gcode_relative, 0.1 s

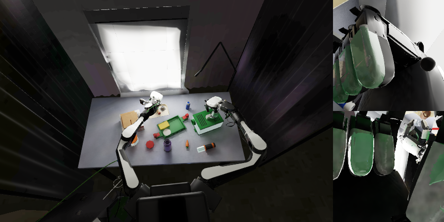R 475 -330 167, -23 65 -72, -96 -26 7, 35, tips 47 101 70, 48 42 73, 23 73 8, 36 71 -7, 49 71 -22. L 647 53 68, -1 -24 -97, 96 -29 6, 27, tips 28 -99 76, 28 -44 78, 18 -73 13, 35 -70 1, 50 -70 -13. Camera -133 8 1280, 51 -2 -86, -9 -100 -2

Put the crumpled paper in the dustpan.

T1 G91 G1 X0.0 Y0.0 Z0.0 A0.0 B0.0 C0.0 S40.2
T2 G91 G1 X2.6 Y3.0 Z-3.2 A-0.1 B0.4 C2.7 S0.0
